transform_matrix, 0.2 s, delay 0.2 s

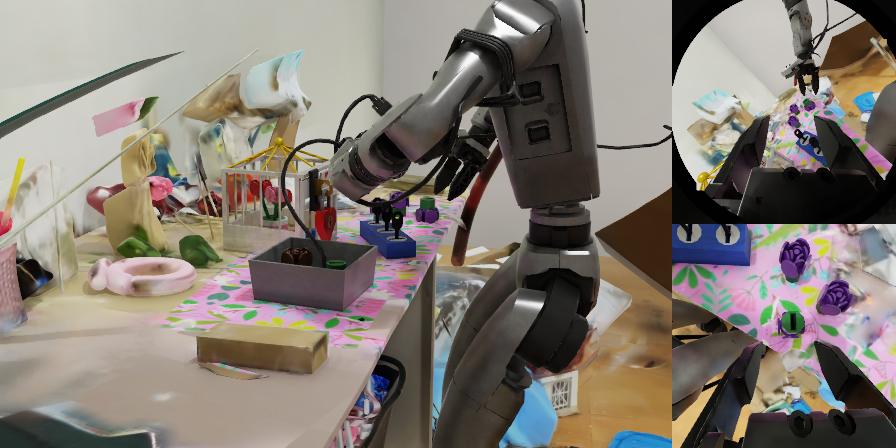R 138 -274 55, 48 30 -83, 52 -85 -1, 57. L 190 -24 164, -10 -99 -7, -75 12 -65, 50. Camera -66 1226 368, 26 -94 -24, -96 -26 0
right matrix: 0.708 0.521 0.477 0.138 0.428 -0.853 0.298 -0.274 0.562 -0.007 -0.827 0.055; gripper: 0.057
left matrix: -0.649 -0.754 -0.098 0.190 0.011 0.119 -0.993 -0.024 0.760 -0.646 -0.069 0.164; gripper: 0.050

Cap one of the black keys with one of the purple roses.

right matrix: 0.703 0.516 0.489 0.143 0.429 -0.856 0.287 -0.278 0.567 0.008 -0.824 0.057; gripper: 0.058
left matrix: -0.387 -0.921 0.036 0.177 0.218 -0.129 -0.967 -0.002 0.896 -0.367 0.251 0.175; gripper: 0.053
